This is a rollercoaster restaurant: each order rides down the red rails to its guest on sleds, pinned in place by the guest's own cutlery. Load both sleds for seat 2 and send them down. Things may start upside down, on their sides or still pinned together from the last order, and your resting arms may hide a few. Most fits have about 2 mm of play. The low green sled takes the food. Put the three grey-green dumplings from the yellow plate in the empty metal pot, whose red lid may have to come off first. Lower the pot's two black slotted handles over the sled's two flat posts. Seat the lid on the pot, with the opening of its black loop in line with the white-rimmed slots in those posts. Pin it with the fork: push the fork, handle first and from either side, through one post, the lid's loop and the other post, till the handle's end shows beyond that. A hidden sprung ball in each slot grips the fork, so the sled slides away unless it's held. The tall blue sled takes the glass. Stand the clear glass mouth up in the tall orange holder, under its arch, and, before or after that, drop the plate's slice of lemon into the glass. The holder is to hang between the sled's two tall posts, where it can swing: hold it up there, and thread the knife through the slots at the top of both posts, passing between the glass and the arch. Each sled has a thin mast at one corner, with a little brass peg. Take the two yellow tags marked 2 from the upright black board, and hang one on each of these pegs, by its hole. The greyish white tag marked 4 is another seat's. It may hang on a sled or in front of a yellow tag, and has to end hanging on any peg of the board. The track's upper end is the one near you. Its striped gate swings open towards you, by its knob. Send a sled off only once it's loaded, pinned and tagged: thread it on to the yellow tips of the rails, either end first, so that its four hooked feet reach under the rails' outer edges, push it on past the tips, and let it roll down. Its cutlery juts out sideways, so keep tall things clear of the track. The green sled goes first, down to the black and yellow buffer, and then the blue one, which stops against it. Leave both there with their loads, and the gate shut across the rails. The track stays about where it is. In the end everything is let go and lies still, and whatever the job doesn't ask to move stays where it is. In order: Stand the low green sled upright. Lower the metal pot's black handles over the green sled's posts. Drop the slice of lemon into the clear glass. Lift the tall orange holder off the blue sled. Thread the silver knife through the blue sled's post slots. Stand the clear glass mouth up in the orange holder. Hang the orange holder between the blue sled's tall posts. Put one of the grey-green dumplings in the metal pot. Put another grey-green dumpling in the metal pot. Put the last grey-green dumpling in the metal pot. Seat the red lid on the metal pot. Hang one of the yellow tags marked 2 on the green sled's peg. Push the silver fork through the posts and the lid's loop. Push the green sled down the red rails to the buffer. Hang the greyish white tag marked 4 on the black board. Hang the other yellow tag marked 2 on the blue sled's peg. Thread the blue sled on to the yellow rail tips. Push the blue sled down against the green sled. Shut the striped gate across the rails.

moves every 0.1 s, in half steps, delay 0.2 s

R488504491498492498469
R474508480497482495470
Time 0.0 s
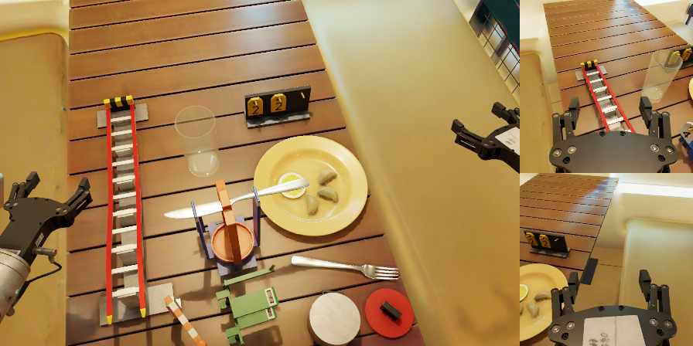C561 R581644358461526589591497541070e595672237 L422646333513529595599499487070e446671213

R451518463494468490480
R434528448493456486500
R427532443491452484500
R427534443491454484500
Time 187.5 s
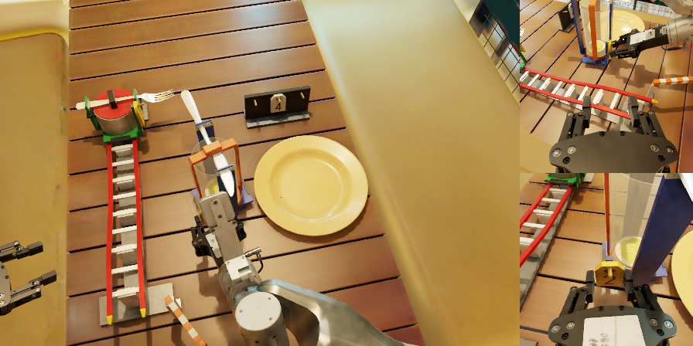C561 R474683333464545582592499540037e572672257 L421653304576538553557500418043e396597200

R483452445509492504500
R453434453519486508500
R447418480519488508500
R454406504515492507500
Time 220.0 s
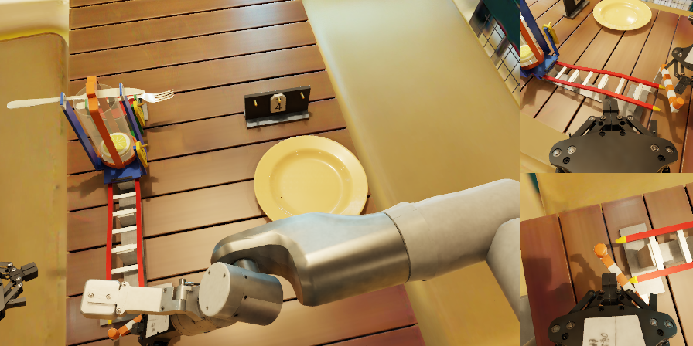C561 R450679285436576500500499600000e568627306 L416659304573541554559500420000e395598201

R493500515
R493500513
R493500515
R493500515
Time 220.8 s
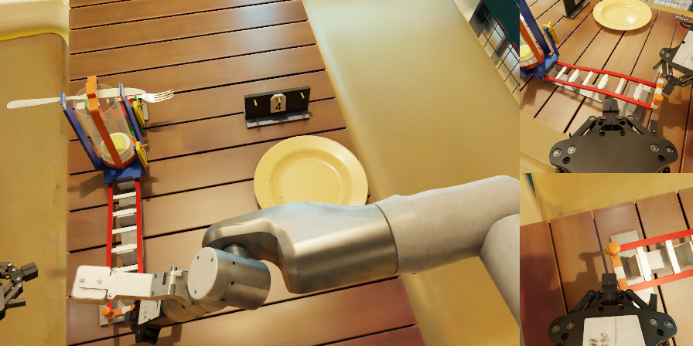C561 R447679289436577500500500600000e566626306 L416659304573541554559500420000e395598201

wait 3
R514476491500500500540 L500500500500500500540
R527452479500500500540 L500500500500500500540
R525446479500500502540 L500500500500500500540
R531448501500502502531 L500500500500500500532
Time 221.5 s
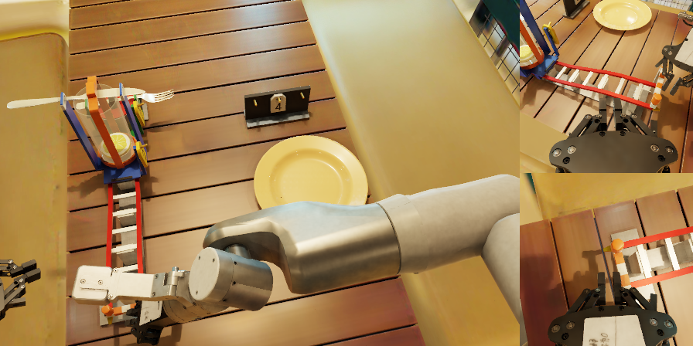C561 R448677288436577500500500600018e567625306 L416659304573541554559500420018e395598201

R542448515502502502518 L500500500500500500519
R541446526503502503508e548454513 L500500500500500500509
R545454526503512513500e564472506
R550458534507522522500
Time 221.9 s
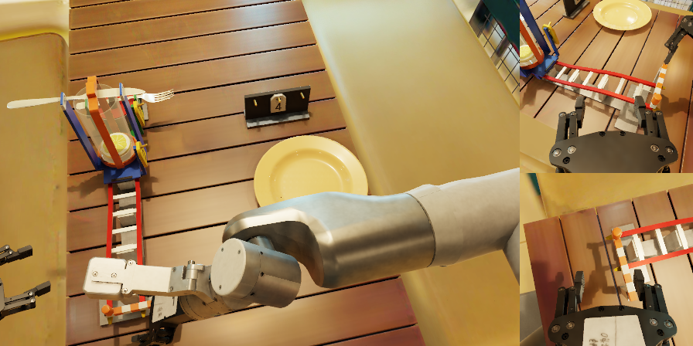C561 R455667288435576501501500600058e574623308 L416659304573541554559500420058e395598201

R550474523505526524500
R539482517505526524500
R536488512505526524500
R536490512505526524500
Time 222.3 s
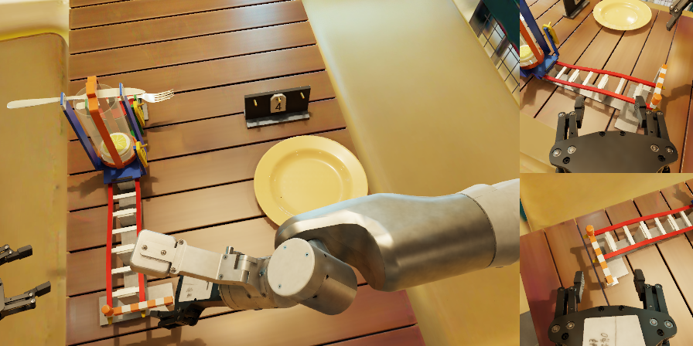C561 R464658295426565516517496598059e588622306 L416659304573541554559500420059e395598201

R524500501501514515500e532536476
R520502500499512512500e526534477
R521494509501518515500
R523496507501516515500
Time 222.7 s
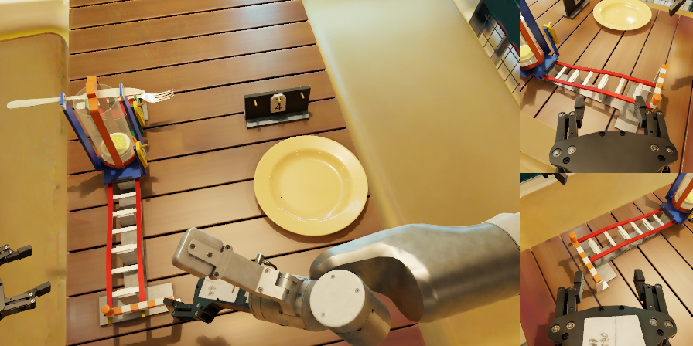C561 R469656298420553530533495594059e597629302 L416659304573541554559500420059e395598201

R515500499500508508500
R512502501501508506500
R511496505501508506500
R514500503501508506500
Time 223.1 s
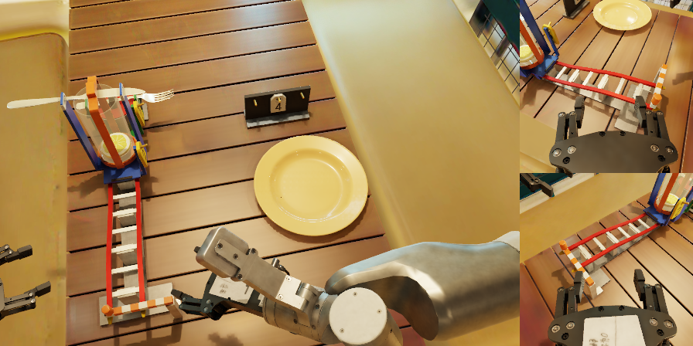C561 R472655300419545539542497591059e601633298 L416659304573541554559500420059e395598201

R513498505502510509500
R512502501500510508500
R512500501499508506500
R508502500
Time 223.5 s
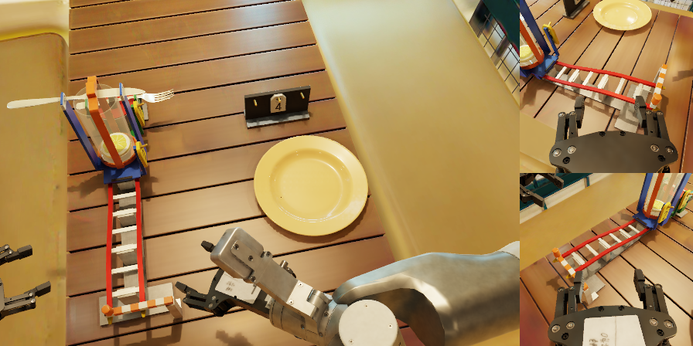C561 R475653301420539545548498587059e602635297 L416659304573541554559500420059e395598201

R504502499
hold
hold
hold
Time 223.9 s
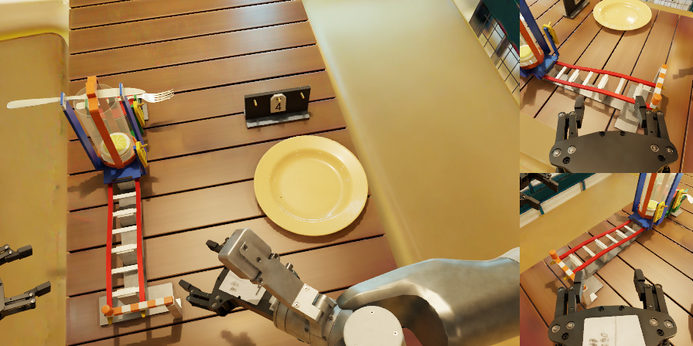C561 R476653301420538547551499586059e603636296 L416659304573541554559500420059e395598201

hold
hold
hold
hold
